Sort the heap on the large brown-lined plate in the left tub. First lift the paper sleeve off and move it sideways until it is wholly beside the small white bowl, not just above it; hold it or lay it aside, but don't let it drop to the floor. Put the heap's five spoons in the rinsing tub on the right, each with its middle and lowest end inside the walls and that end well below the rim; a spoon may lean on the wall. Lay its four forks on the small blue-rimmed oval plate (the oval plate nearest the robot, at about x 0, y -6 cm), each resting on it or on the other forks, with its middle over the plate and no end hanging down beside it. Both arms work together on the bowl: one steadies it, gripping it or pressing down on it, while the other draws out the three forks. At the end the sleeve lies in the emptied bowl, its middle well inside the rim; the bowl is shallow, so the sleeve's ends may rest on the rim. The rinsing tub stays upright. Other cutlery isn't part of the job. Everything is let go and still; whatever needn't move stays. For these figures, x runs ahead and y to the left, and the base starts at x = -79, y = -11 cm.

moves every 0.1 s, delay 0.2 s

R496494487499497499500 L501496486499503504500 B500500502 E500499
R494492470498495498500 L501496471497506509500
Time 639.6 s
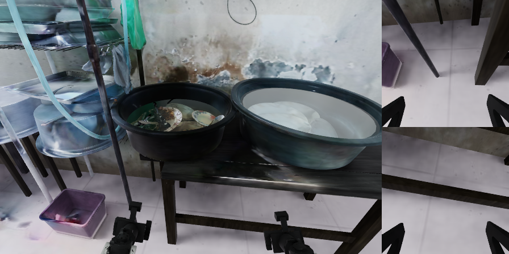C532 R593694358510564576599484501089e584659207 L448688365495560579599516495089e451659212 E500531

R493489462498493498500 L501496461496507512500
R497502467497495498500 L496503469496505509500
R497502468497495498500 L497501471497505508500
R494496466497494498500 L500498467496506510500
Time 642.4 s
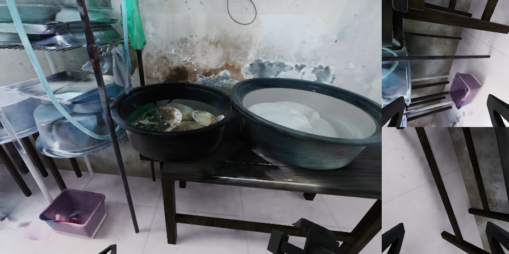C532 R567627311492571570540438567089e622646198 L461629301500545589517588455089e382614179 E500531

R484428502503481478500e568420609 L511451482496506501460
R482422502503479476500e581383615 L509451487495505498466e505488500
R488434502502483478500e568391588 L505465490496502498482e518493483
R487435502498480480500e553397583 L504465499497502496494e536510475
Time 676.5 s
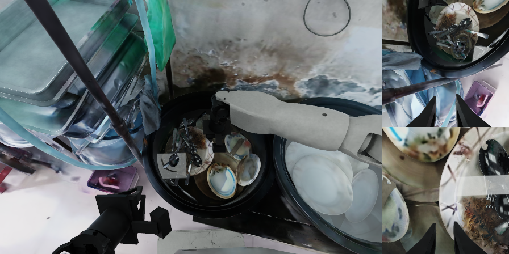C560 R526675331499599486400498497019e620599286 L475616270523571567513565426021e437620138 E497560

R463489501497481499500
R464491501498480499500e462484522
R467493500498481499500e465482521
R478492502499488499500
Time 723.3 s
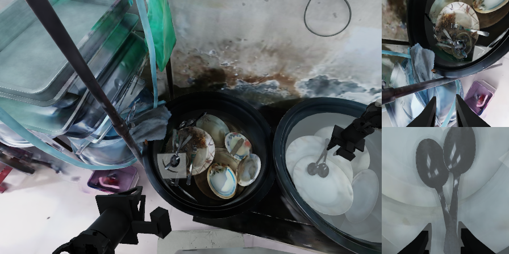C560 R639670316487597480421502561029e674566235 L475616270523571567513565426021e437620138 E497560

R473455509
R468471505501498500500
R467479504
R475488502
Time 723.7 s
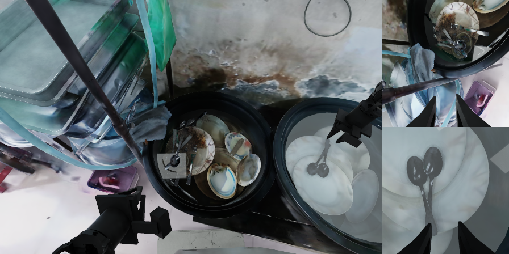C560 R631651320487598484421500561029e676561234 L475616270523571567513565426021e437620138 E497560

R473493503501497501500
R469497502501497500500
R462497503501497500500
R469497503501497501500
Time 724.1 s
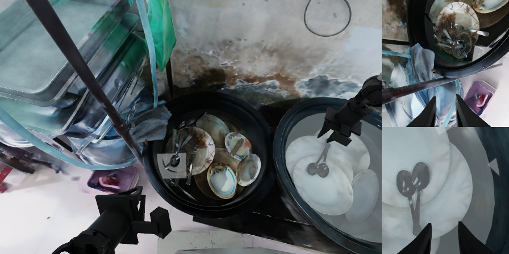C560 R619648320487597482419501559029e674563238 L475616270523571567513565426021e437620138 E497560

R471497503501497500500e492511513
R469498503501497499500e491513514
R462500502
R469505496498497501500
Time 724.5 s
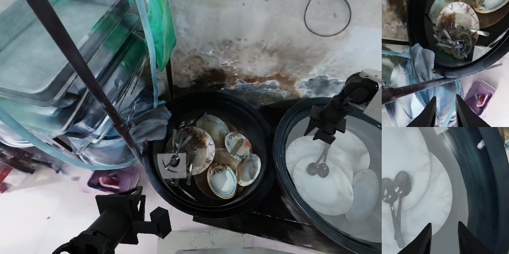C560 R608646323488598484417499556029e672566244 L475616270523571567513565426021e437620138 E497560

R470503499499497501500
R468500502500497500500
R462500502501497500500
R470500501501497501500
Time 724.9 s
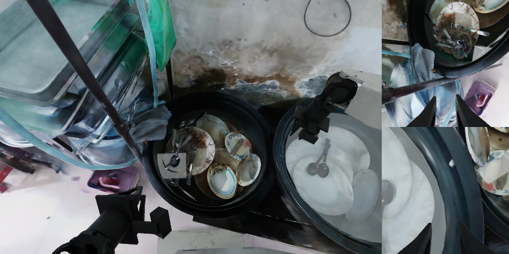C560 R596648322488598482415500553029e668571250 L475616270523571567513565426021e437620138 E497560

R470501500500497500494
R469502502500498500494
R463503503501497500493
R470500502
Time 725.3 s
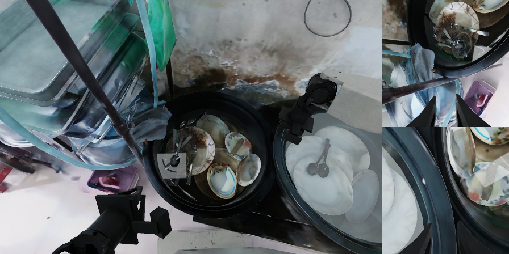C560 R584649322489598481413500550025e664574256 L475616270523571567513565426021e437620138 E497560

R471501501
R469502502500499500500
R464504503500498499500
R470501502
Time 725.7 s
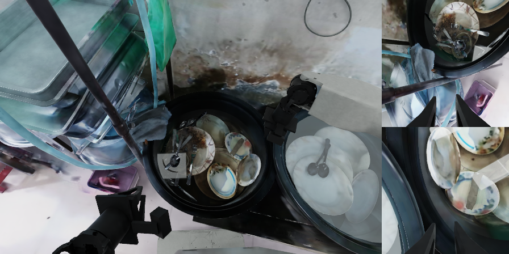C560 R573651323489598481412500547021e658579263 L475616270523571567513565426021e437620138 E497560

R470502502501498501500
R469503503
R464506503501498500500
R471503501
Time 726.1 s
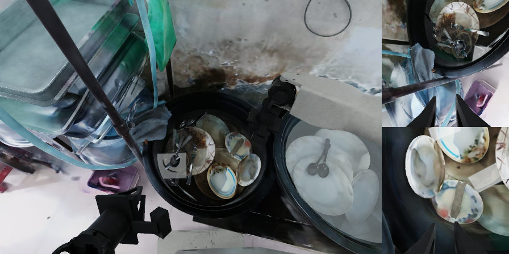C560 R561653324490598481411500545021e651583269 L475616270523571567513565426021e437620138 E497560

R471503500
R470505502500499500500
R464507503e473504522
R470504500e479499518
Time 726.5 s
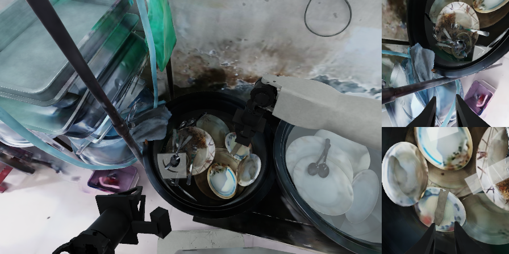C560 R550655324490598481410499543021e644587276 L475616270523571567513565426021e437620138 E497560

R470501503501498500500
R468500506501498500500
R463504506
R470502501
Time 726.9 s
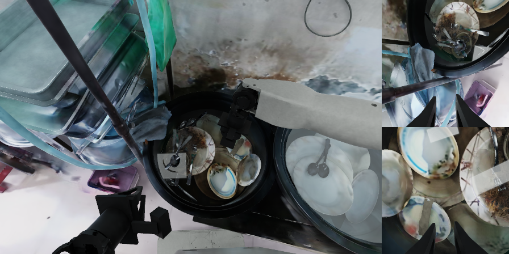C560 R540658324491597479409500541021e637588281 L475616270523571567513565426021e437620138 E497560

R471503500501498501500
R470505502501498500500
R465508504
R470504500
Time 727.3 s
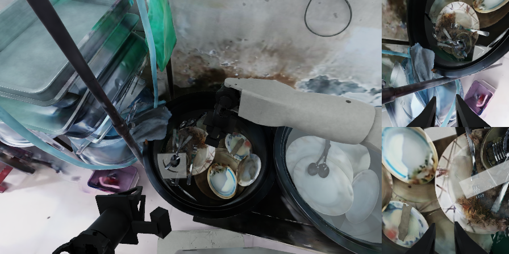C560 R527660326491598480408500539021e626591287 L475616270523571567513565426021e437620138 E497560

R470502500500498501500e476498513
R469505502e473498513
R465507504500498500500
R469500503
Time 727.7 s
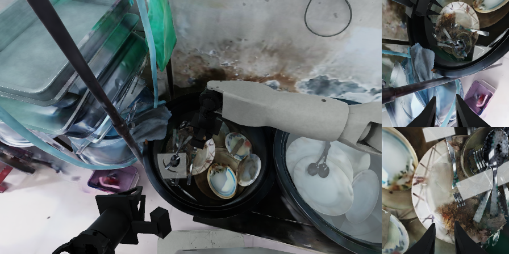C560 R516663326492598480407500536021e618594291 L475616270523571567513565426021e437620138 E497560

R468501501
R467504502501498500500
R466506504
R471503499
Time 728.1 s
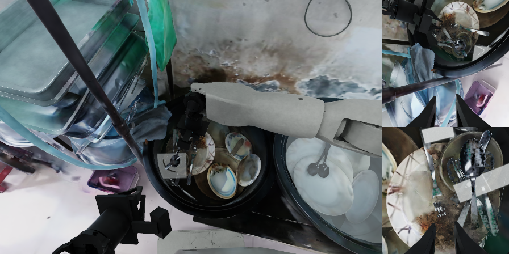C560 R505666326492597479406500535021e607595295 L475616270523571567513565426021e437620138 E497560

R481508497
R490513498
R497516500
R496514497
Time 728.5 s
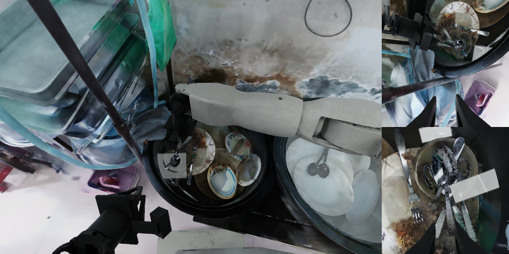C560 R494667327492598480406499533021e597597297 L475616270523571567513565426021e437620138 E497560

R495510497
R494506498
R496505500500499501500
R497506500e496508495
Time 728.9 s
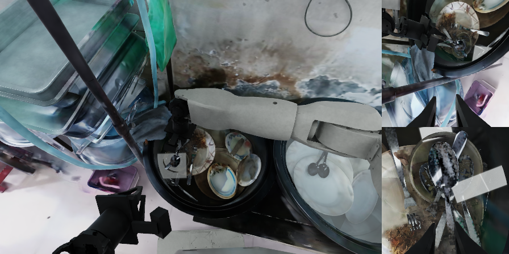C560 R494674327493598480406500534021e595599296 L475616270523571567513565426021e437620138 E497560

R498507500e496509494
R497507497
R497503498
R498499500
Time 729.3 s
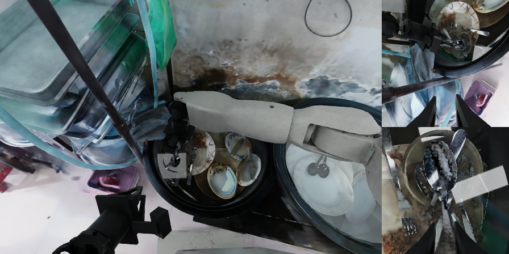C560 R493677327493598480406500533021e594602295 L475616270523571567513565426021e437620138 E497560

R499498501
R500498502
R500498502
R500497502
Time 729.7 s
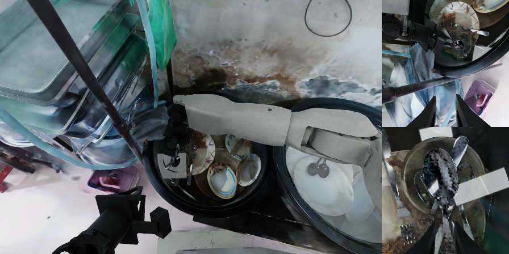C560 R492679325493597479406500533021e593603294 L475616270523571567513565426021e437620138 E497560

R500498502
R500498501
R500498501
R500498501
R500498501
R500498500
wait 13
R500502500
R500505500
R500506500
R500506499
R500506497
R500507497
R500506497
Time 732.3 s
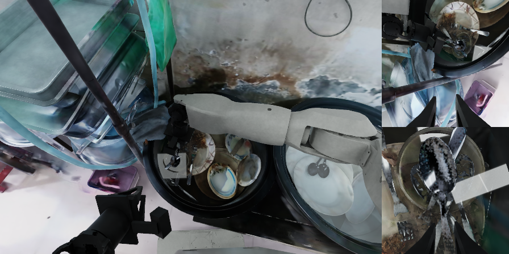C560 R492680327492598480406499534021e593603294 L475616270523571567513565426021e437620138 E497560

R499506497e497507494
R498505498e497507494
R498507495
R499505496
